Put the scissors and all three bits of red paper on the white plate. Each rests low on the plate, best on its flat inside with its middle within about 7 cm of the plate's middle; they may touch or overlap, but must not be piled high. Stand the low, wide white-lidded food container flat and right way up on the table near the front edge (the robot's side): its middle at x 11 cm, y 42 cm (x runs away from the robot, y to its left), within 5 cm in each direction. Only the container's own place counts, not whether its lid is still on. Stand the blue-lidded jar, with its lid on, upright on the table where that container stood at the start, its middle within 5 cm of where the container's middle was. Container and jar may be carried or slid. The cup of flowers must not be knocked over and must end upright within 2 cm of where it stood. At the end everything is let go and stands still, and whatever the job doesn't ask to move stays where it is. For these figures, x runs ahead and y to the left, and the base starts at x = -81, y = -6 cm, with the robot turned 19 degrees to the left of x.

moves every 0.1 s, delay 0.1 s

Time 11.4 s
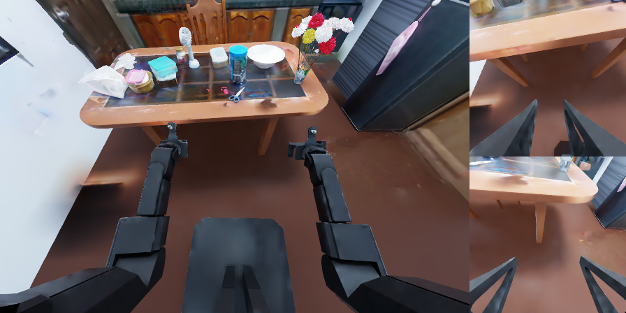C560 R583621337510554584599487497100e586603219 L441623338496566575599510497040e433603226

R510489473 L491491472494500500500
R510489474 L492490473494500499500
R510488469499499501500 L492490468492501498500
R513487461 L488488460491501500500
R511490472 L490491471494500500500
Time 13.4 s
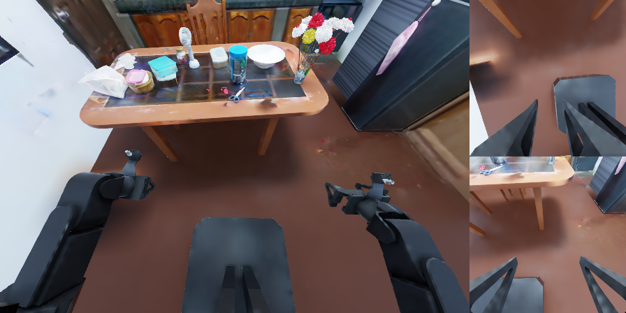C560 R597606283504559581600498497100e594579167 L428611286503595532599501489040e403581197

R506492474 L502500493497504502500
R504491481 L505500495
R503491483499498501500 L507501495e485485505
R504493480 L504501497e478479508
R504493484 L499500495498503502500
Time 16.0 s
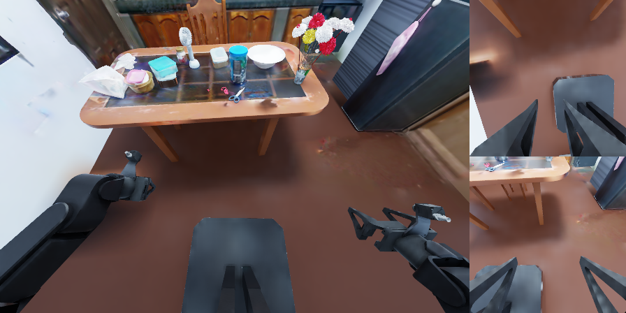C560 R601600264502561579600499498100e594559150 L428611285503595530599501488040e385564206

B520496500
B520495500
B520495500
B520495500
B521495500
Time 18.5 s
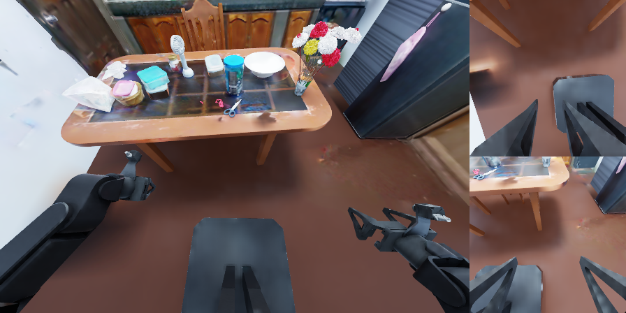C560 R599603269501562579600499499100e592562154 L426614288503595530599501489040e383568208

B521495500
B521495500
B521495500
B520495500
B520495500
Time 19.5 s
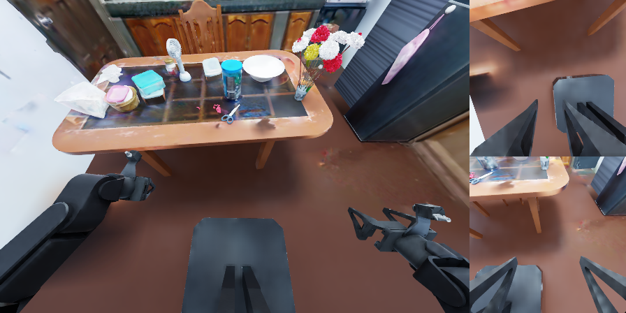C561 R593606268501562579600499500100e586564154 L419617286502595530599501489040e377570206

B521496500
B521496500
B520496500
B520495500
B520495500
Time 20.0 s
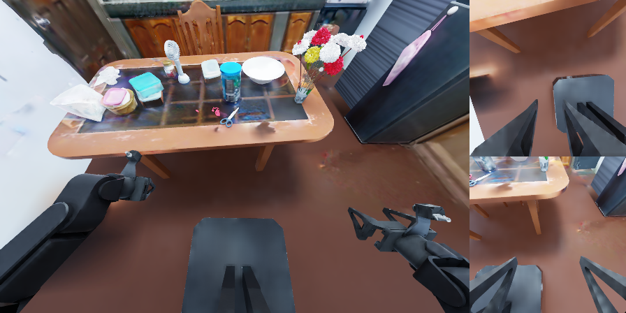C560 R600603268501562579600499499100e594562153 L427614286502595530599501489040e385567205

B520495500
B520495500
B521495500
B521495500
B521495500
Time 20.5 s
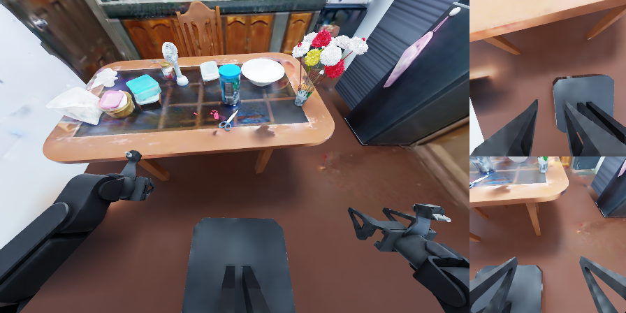C560 R601601267502562579600499498100e593560153 L427612287503595530599501488040e385566207

B521495500
B520495500
B520495500
B520495500
B520495500
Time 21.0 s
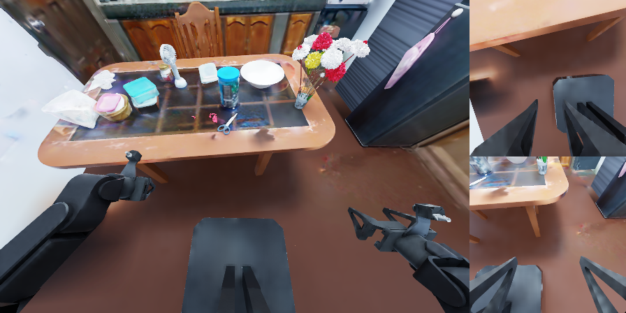C560 R595602266502562579600499498100e587561152 L422613287503595530599501488040e379567207

B520495500
B520495500
B520495500
B521495500
B521495500
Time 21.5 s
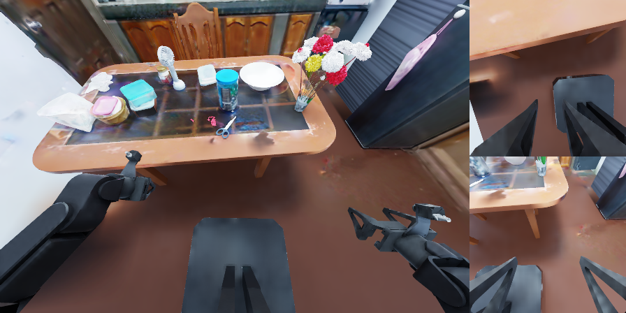C560 R601605271500562579600499500100e596563156 L428615288502595530600501490040e387569207

B521495500
B521495500
B520496500
B520496500
B520496500
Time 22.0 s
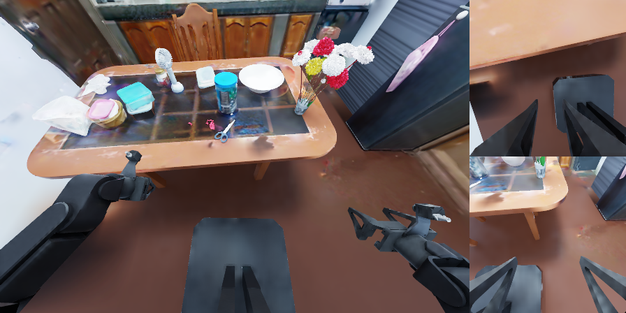C560 R596603266501562579600499499100e589562151 L423614286503595530599501489040e380568205

B520495500
B520495500
B521495500
B521495500
B521495500
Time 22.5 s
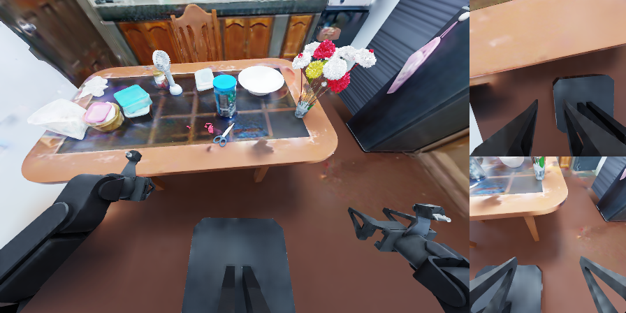C560 R599603265501562579600499500100e593562151 L426614284502595530599501489040e384567203

B521495500
B520495500
B520495500
B520495500
B520495500
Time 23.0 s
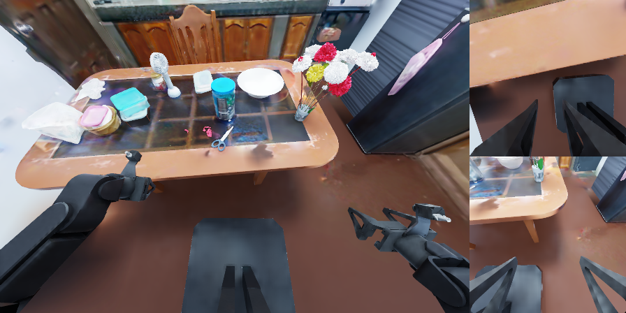C561 R597607262502562579600499498100e589566147 L424618282503595530599501488040e381571202

B520495500
B520495500
B520495500
B521495500
B521495500
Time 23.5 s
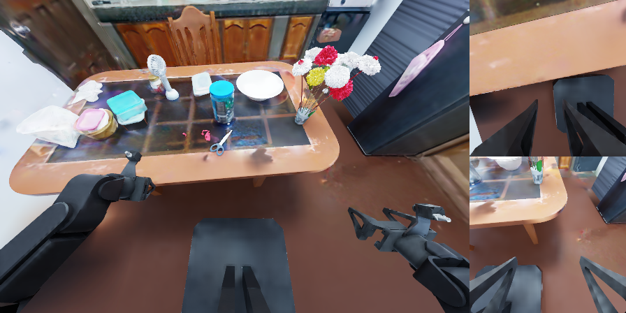C561 R597604265501562579600499499100e590563150 L424615285503595530599501489040e382569204

B521495500
B521495500
B520495500
B520495500
B520496500
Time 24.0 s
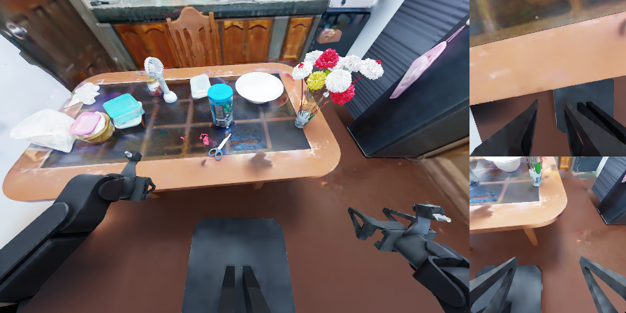C560 R600601266501562579600499499100e593560151 L427612285503595530599501489040e384565205

B520496500
B520496500
B520495500
B520495500
B521495500
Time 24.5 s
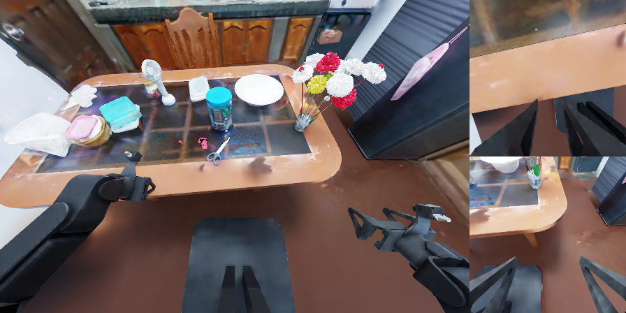C560 R597604265501562579600499499100e590563150 L424615285503595530599501489040e381568204

B521495500
B521495500
B521495500
B520495500
B520495500
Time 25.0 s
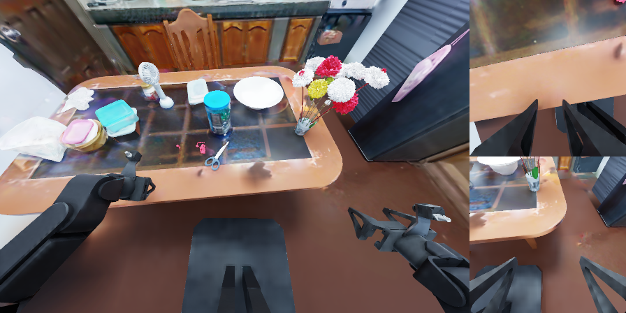C559 R596603266502562579600499498100e588562152 L423614287503595530599501488040e380567207

B520495500
B520495500
B520495500
B520495500
B520495500
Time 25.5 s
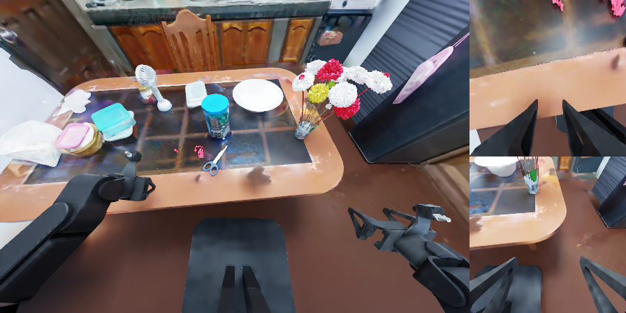C560 R598604265501562579600499499100e591562151 L425614285503595530599501489040e382568204

B521495500
B521495500
B521495500
B521495500
B520495500
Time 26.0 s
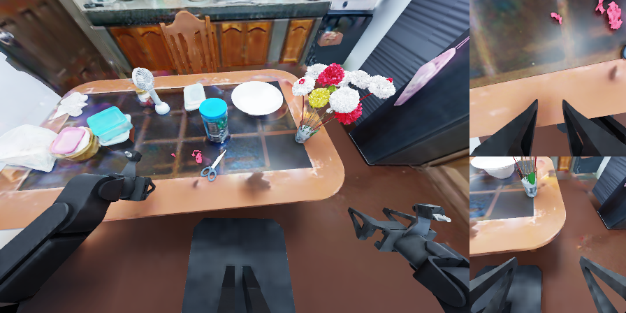C560 R595599267501562579600499499100e589558152 L422610285502595530599501489040e380564204

B520496500
B520496500
B520496500
B520495500
B520495500
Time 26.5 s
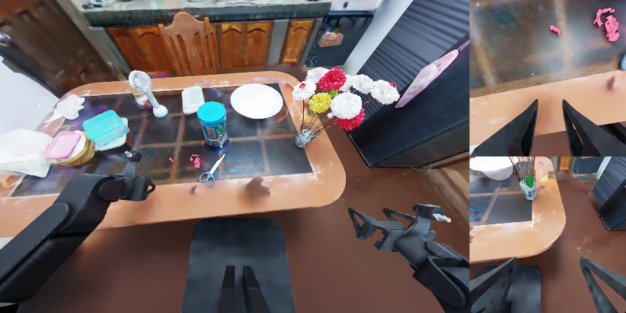C561 R598604264502562579600499498100e591563150 L425615284503595530599501488040e383569204

B520495500
B521495500
B521495500
B521495500
B521495500
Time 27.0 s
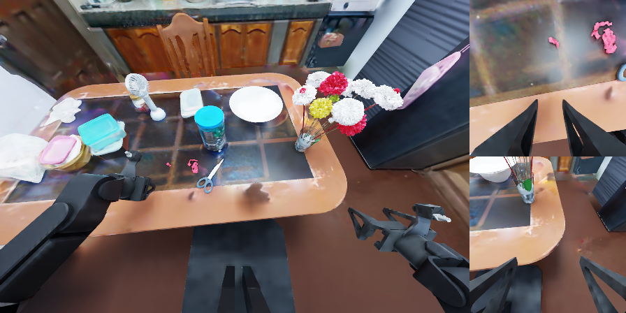C560 R602604270501562579600499499100e595563155 L428615289503595530599501489040e386568209

B520495500
B520495500
B520495500
B520495500
B520495500
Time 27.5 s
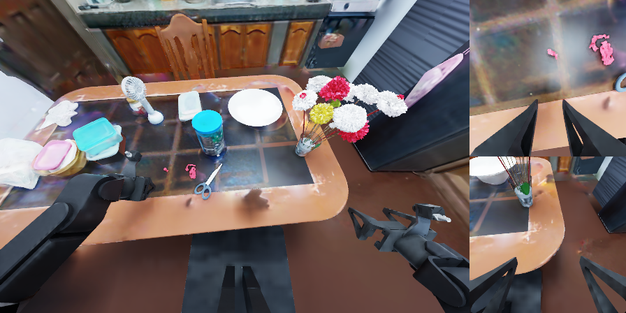C561 R598604264501562579600499499100e591563149 L425615284503595530599501488040e382569204

B521495500
B521495500
B521495500
B521495500
B520495500
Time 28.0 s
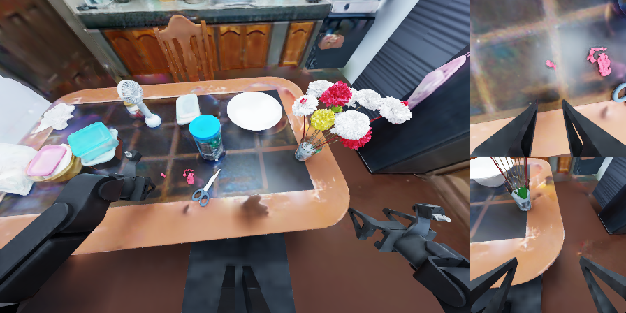C561 R598605264501562579600499499100e591564150 L425616284503595530599501489040e382569204

B520495500
B520496500
B520496500
B520496500
B520495500
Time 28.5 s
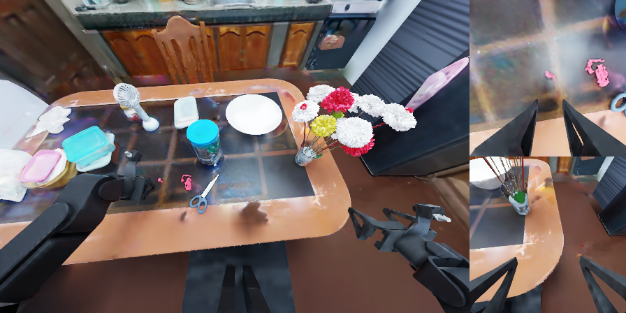C560 R600603265502562579600499498100e592562151 L427614286503595530599501488040e383567206

B516496500
B511497500
B506498500
hold
hold
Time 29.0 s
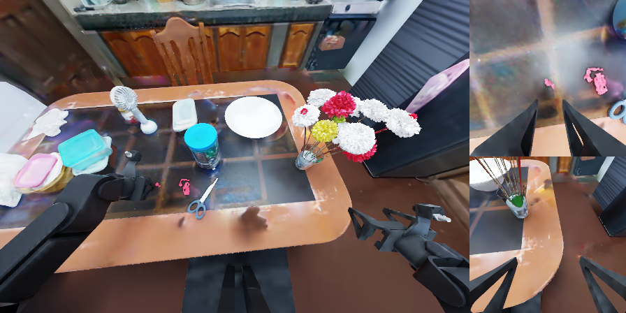C560 R596608263501562579600499499100e589567148 L423619282503595530599501489040e381573202

hold
L500502502
L501504504
L501506503
L500506506e493494512
L499507507e493494514
L498506505
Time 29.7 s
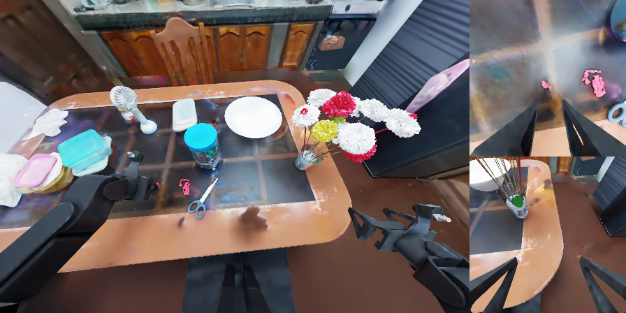C560 R596608263501562579600499499100e589567148 L425621283504595530599500488040e380573204

L496505507
L498507507
L498506507e496497511
L499507507e496497512
L498507505
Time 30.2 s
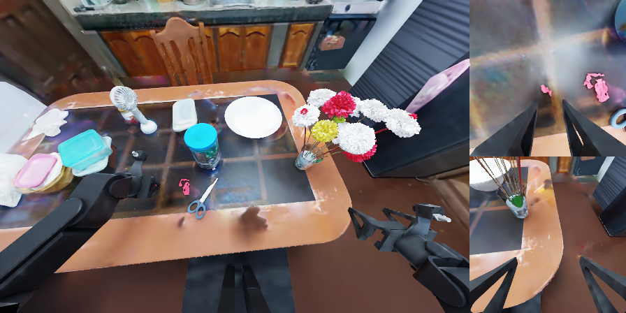C560 R596608263501562579600499499100e589567148 L426624285504595530599500488040e379572207

L496506506
L497507506
L498507507
L498506506e498499508
L499507505e499499508
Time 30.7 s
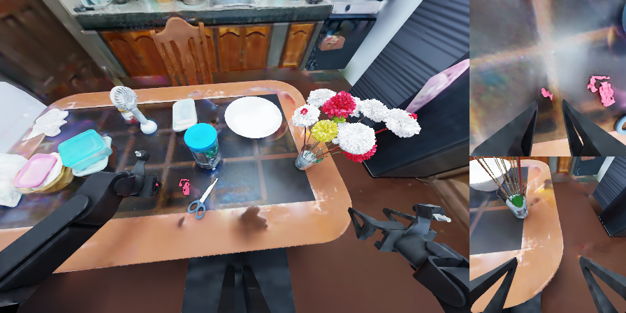C560 R596608263501562579600499499100e589567148 L425626287503595531599500488040e379572209

L499509503
L496507504
L496507503
L497508504
L498509503
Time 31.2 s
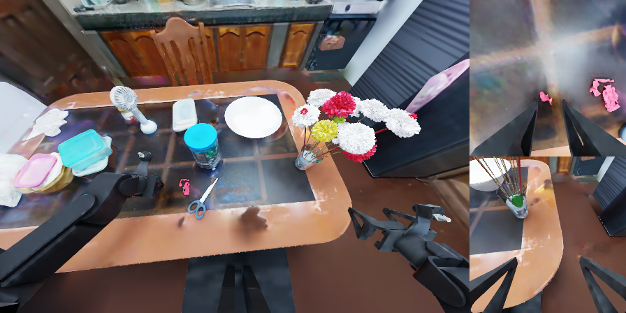C560 R596608263501562579600499499100e589567148 L425629287503595531599501488040e379573210

L498509502
L499509503
L499509503
L499510503
L499510503
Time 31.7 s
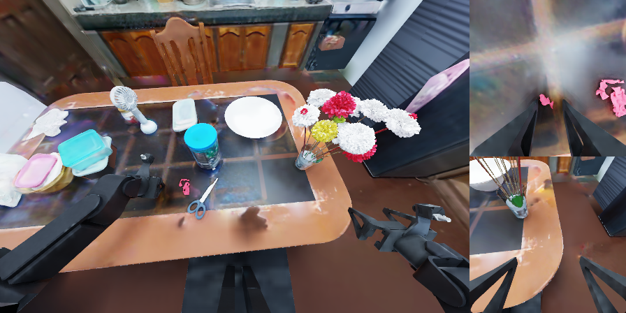C560 R596608263501562579600499499100e589567148 L425632287503595530599500488040e379573210

L500500500500500500500
L500500500
hold
hold
L500500501500500500460
L500500501500500500460
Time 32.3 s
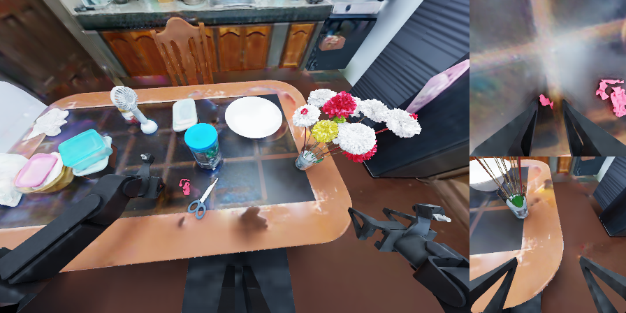C560 R596608263501562579600499499100e589567148 L425632287503595531599500488026e379573210

L500499501501500500474
L500499501501500500489
L500500500500500500489
L500500500500500500489
L504480502500502500490
L508461503500503500490
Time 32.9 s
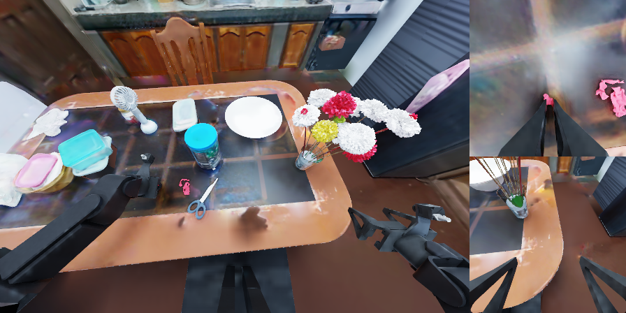C560 R596608263501562579600499499100e589567148 L425631286503596528599500488011e379573213

L516443513503508500490
L521436521505511500490
L526438525505511499490
L531444523504511499490e494488553
L534449524503512499490e491473567
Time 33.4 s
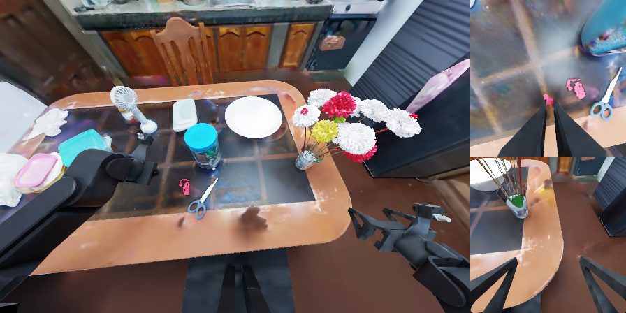C560 R596608263501562579600499499100e589567148 L436606293508596528597499475011e377568228

L532449523502513501490
L532452525503512502490
L534456525502513502490
L531467522501511502490
L526475521502508501490
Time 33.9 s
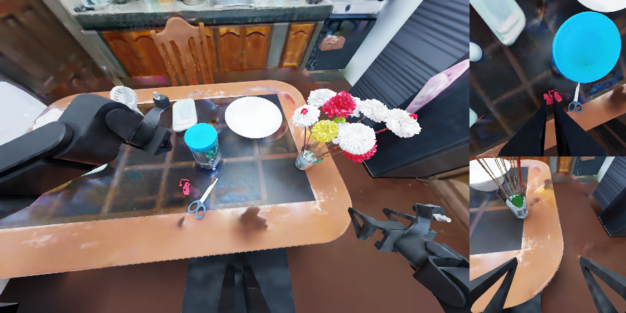C560 R596608263501562579600499499100e589567148 L452584306512595529590502457011e377551260

L529484517499507500490
L517490515500503500490e511479527
L517490519501504501490
L520494519499505501490
L530492525500505500490
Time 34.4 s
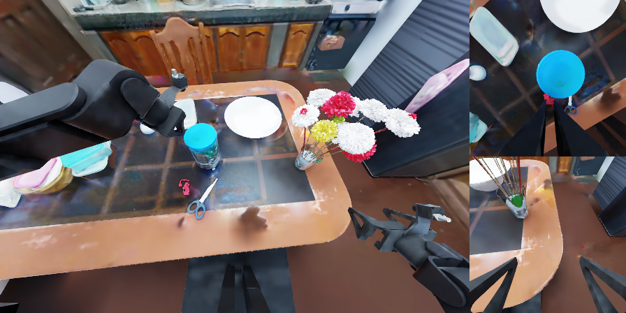C560 R596608263501562579600499499100e589567148 L463579312515595527586501448011e384541276

L521494517e516482525
L519499518500503500490e515480522
L519501522500505502490
L528505525499505501490
L521503517
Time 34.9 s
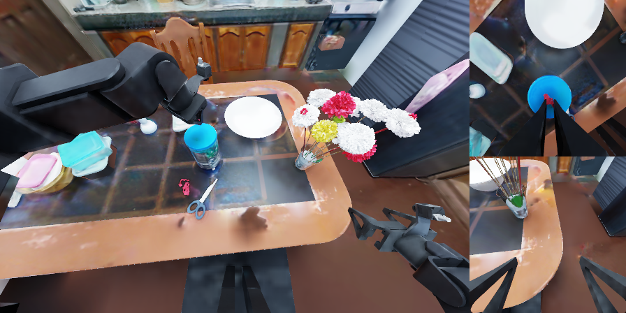C560 R596608263501562579600499499100e589567148 L476578321518595525580501440011e394537288

L518505517500502500490e517484517
L520508521500504500490e519480518
L524509527501505502490
L519508517
L517511516499502501490
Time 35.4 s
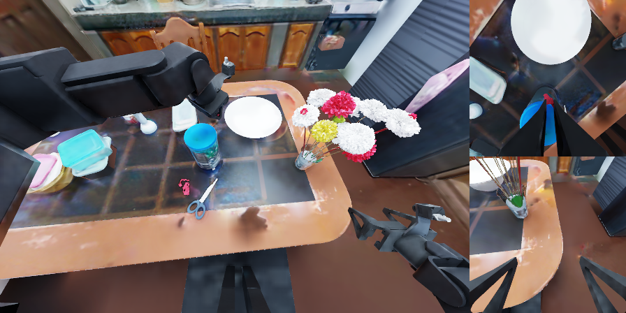C560 R596608263501562579600499499100e589567148 L488581328520595524575500434011e405534297

L521514519499504501490e522491515
L526518524499504501490e528491518
L516509518500503502490
L514509519500502501490
L518514520500504500490
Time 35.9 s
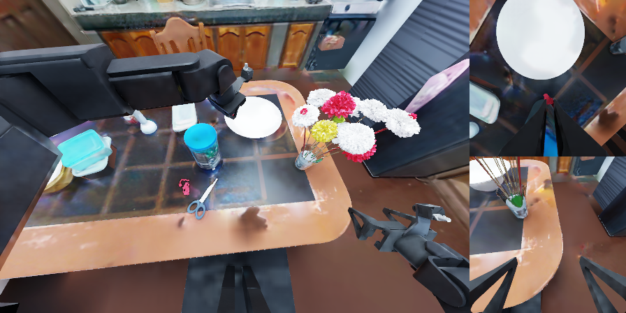C560 R596608263501562579600499499100e589567148 L498587335522595521569500428011e414533303

L525519523500504500490
L518515515
L515518515498501501490e521502508
L518523516498504501490e525505508
L522526520498504502490
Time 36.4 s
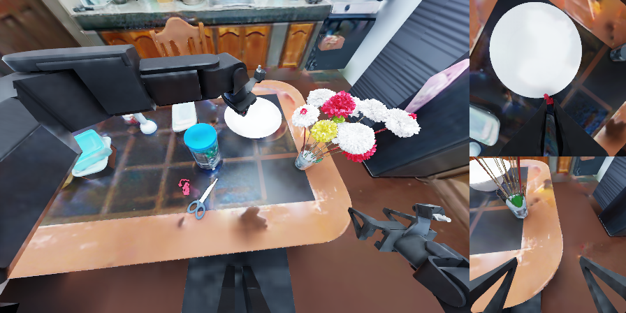C560 R596608263501562579600499499100e589567148 L509594343524595520562501421011e425534307

L516517515
L513522513499501501490
L516527514499504501490
L518531518498504501490
L514524513
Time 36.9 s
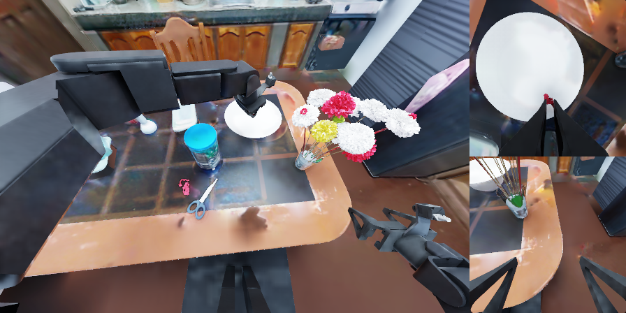C560 R596608263501562579600499499100e589567148 L521601350527595517554500416011e437537310

L506522511
L503522509500499501490
L502524507
L504521503
L503517502499500501490
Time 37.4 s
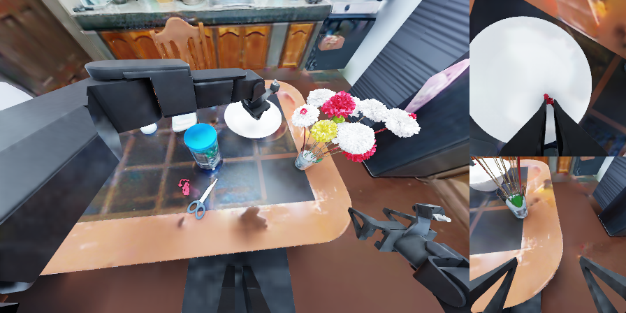C560 R596608263501562579600499499100e589567148 L524609354526595517554500416011e445540311

L501515503
L501514503
L501514502
L502514501
L501514500
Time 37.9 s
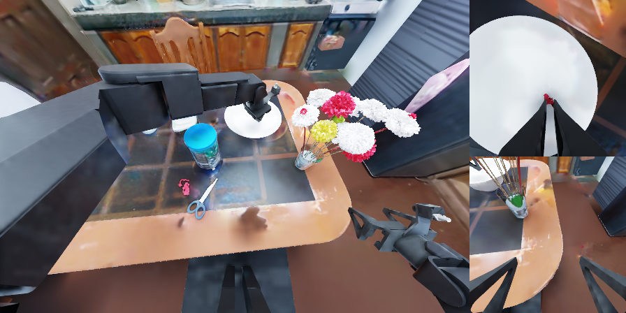C560 R596608263501562579600499499100e589567148 L526612356526595517553500415011e448542311

L499511500
L498509499
L498507499
L498507499
L499507499
L499507499
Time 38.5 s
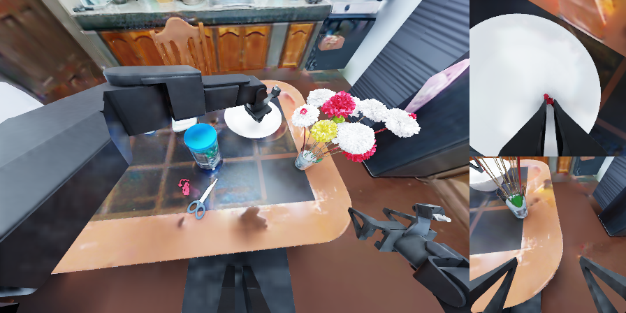C560 R596608263501562579600499499100e589567148 L526613356526595517554500416011e449543311

L499505498
L500502499
hold
hold
L500500500500501500539
